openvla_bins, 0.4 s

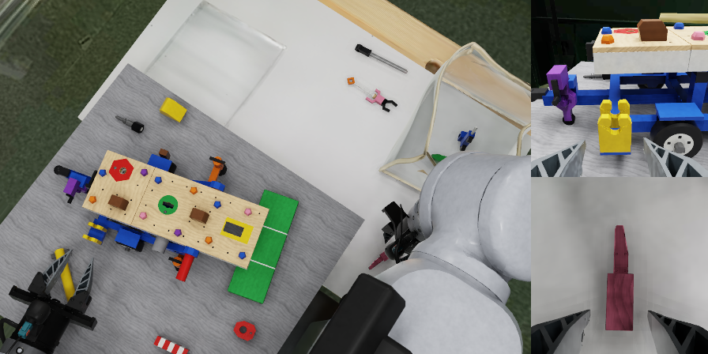R 248 139 1223, -20 37 91, -59 -78 19, 36. L -304 137 1043, 33 -82 46, 94 34 -8, 37. Camera 1240, 0 -23 -97

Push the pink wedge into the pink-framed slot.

127 129 130 128 128 128 102 128 128 128 128 128 128 121
